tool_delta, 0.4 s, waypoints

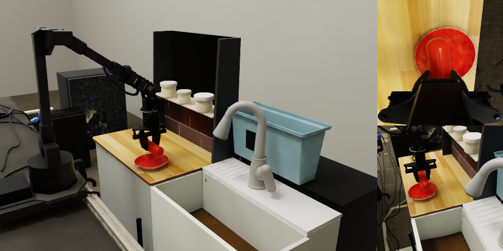R -111 375 920, 0 100 0, -84 0 -55, 27. Camera 427, 0 33 94, 100 1 0

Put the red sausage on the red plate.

R516505510500499511473
